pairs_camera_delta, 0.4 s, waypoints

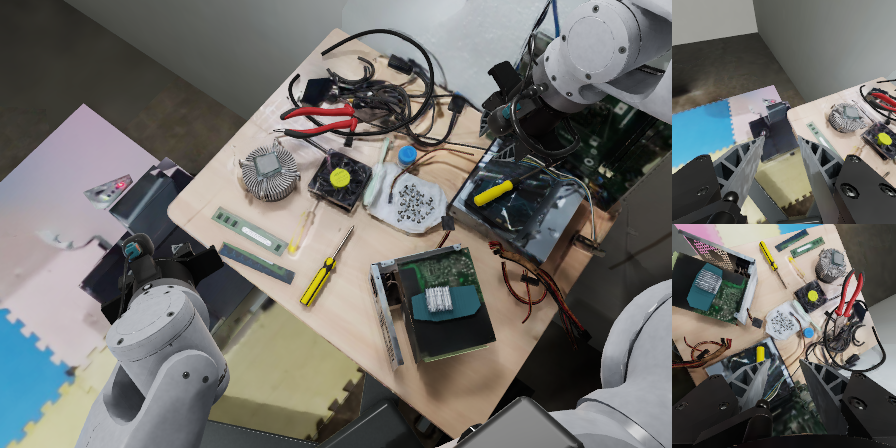R 211 -109 788, -28 30 91, -47 -87 14, 34. L -223 48 746, -33 -29 90, 86 -48 16, 39. Camera 900, 0 -35 -94

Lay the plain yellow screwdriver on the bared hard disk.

R: position x=+1 y=+1 z=+1 rotation rx=-0.1 ry=+0.1 rz=+0.0 grip=+1 | L: position x=-35 y=+21 z=-22 rotation rx=+0.3 ry=+0.4 rz=+3.0 grip=+1
